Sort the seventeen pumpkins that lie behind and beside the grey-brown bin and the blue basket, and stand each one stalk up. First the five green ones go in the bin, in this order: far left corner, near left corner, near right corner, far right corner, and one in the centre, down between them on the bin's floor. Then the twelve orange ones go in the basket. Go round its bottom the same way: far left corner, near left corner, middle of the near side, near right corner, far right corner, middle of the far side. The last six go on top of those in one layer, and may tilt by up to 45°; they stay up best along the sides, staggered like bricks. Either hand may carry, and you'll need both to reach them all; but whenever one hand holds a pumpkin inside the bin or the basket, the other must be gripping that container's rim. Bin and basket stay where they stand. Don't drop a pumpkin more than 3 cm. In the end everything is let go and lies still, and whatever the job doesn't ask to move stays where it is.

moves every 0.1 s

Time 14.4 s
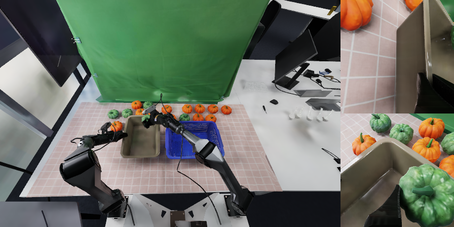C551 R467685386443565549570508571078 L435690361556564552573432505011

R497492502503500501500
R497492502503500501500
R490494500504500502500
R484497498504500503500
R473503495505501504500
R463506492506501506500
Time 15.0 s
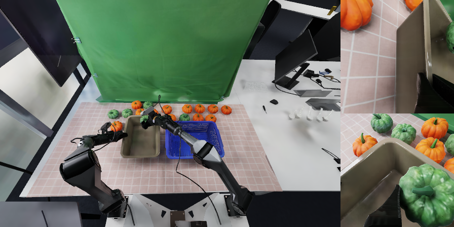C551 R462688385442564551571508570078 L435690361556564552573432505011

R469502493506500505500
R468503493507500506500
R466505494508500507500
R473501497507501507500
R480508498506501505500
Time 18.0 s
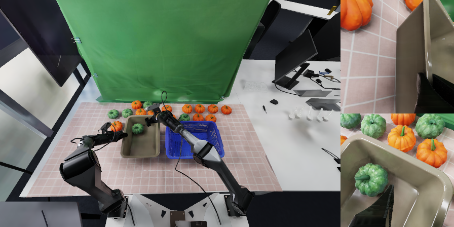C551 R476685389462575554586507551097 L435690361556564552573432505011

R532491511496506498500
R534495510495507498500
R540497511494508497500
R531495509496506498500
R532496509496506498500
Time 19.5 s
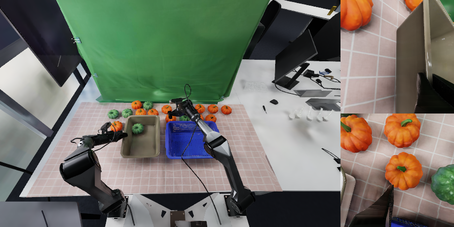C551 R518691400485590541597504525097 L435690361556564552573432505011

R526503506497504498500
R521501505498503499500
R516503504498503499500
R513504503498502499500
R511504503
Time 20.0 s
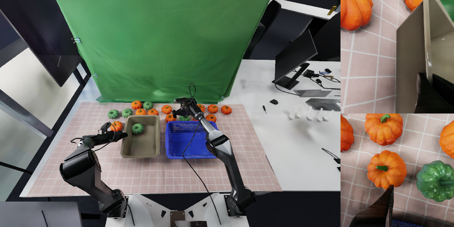C551 R525693401488592538598504521097 L435690361556564552573432505011

R510503504499502499500
R509502504
R509502503500502499500
R509502504
R507501503
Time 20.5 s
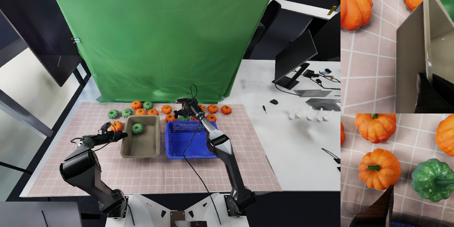C551 R528695402490593536598503519097 L435690361556564552573432505011

R505499503
R503497503
R501495504
R501493505
R501492505503501501500
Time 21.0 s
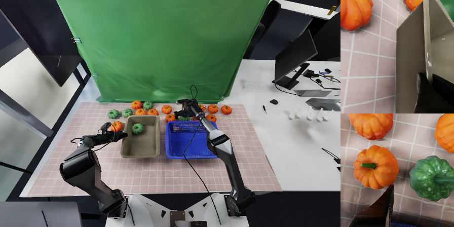C551 R529696401491593534598503518097 L435690361556564552573432505011

R501492505503501501500
R501492505503501501500
R501492505503501501500
R501492505503501501500
R501493505
R500494504
R500495503
R500497502
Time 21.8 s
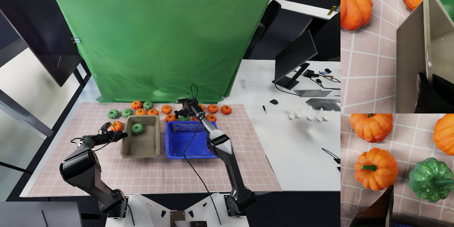C551 R529695402491593535598503518097 L435690361556564552573432505011

R500497502
R500497502
R500497502
R500497502
R500497502
R500497501
R500498501
R500498501
R500498501
R500498501
R500498501
R500498501
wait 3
R507503502499502499500
R514507504499503499500
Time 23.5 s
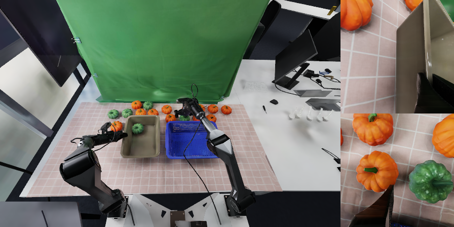C551 R529694403490592537598504517097 L435690361556564552573432505011

R515519505498504498500
R513531505497504498500
R507534505498503498500
R503536503
R502530502
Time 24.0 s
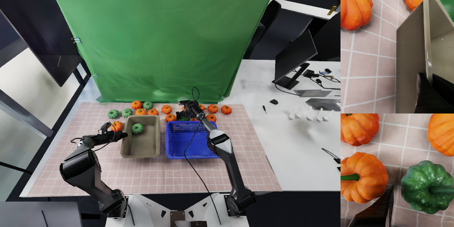C551 R532703405493593536599503513097 L435690361556564552573432505011

R501524502
R501515501499500499495
R502510500499500499495
R502508499499500499490
R502507499499500499490
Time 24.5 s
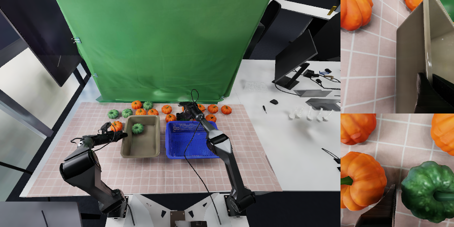C551 R532706405493593536599503513089 L435690361556564552573432505011

R502507499499500499490
R502507499499500499490
R502507499499500499490
R502507499499500499490
R502506499499500499490
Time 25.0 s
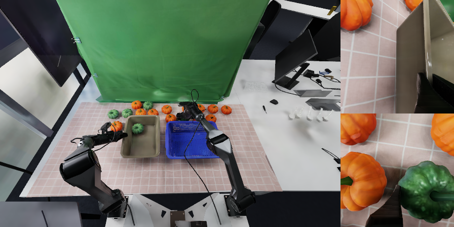C551 R532707405493593536599503513076 L435690361556564552573432505011

R502506499499500499490
R501505499499500499495
R502505499499500499495
R502499498500500499495
R502492498500500499505
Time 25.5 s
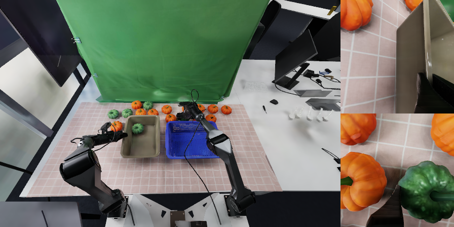C551 R532707405493593536599503513076 L435690361556564552573432505011

R500478497501500501500
R498464496501500502500
R488448492503499504500
R478437488505499506500
R463440478505498508500
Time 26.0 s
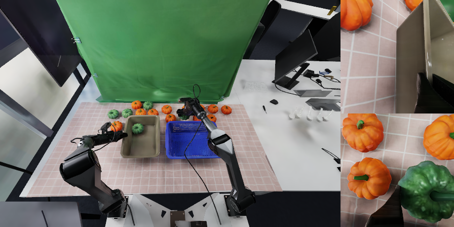C551 R530693405491591540599505512076 L435690361556564552573432505011

R451448470504497509500
R449463467502497508500
R453476466499497506500
R458483467498498505500
R473489477498499503500
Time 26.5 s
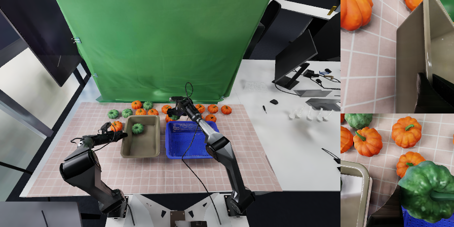C551 R512681394481589542598513516076 L435690361556564552573432505011

R473490476498499503500
R471491473498498503500
R465490469498498503500
R473491475499498502500
R473493475499498502500
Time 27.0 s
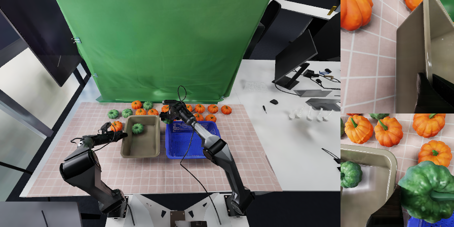C551 R500680385477589540597517517076 L435690361556564552573432505011

R472493473499498502500
R469494470499498503500
R476494477
R474494476500498502500
R471494475500498503500
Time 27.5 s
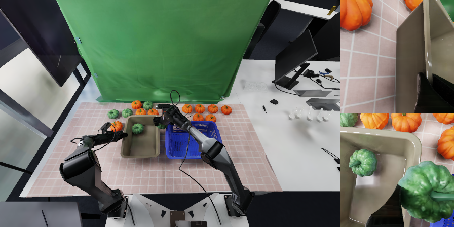C551 R490681376475589537596519518076 L435690361556564552573432505011

R467495472500498504500
R474495478500498503500
R473497477500498503500
R471500475500498503500
R466502472499498503500
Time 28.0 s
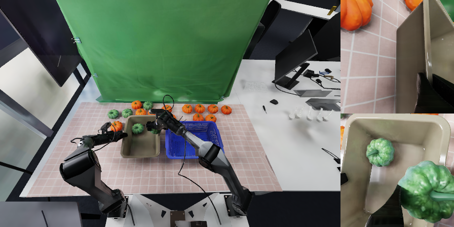C551 R480681366471589536595523519076 L435690361556564552573432505011

R474501479500498503500
R473504477499498503500
R472507475499498503500
R468510472499498503500
R475506479499498502500
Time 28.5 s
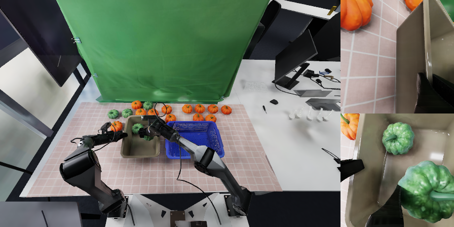C551 R469685356468589533594526520076 L435690361556564552573432505011

R475508479499497502500
R477509480499498503500
R478510480499498502500
R479509482499498503500
R483508484
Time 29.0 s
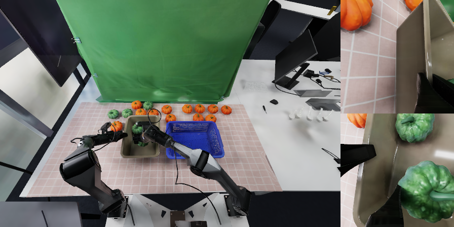C551 R462690350466589531594528521076 L435690361556564552573432505011

R485505488
R488505489
R490505491
R490503492500499502500
R491503492
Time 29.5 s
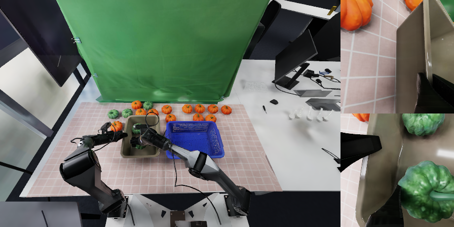C551 R458693347464588531593530522076 L435690361556564552573432505011

R491503492
R491504492
R493503492
R495501494
R495498496
